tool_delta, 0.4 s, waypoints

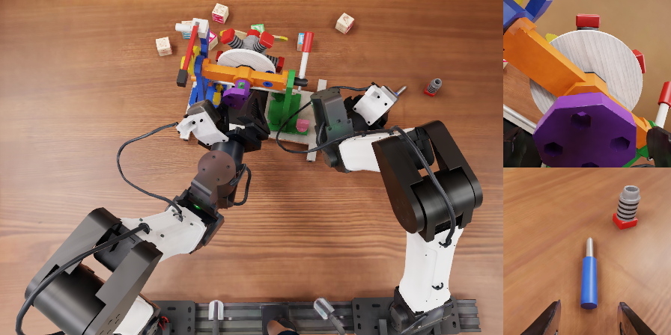R 276 856 406, 69 39 61, 66 0 -75, 37. L -30 705 344, 18 7 98, 74 -66 -9, 81. Camera 886, -1 95 30, 100 1 0

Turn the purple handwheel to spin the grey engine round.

R500500500500500500499 L501499501501499598501
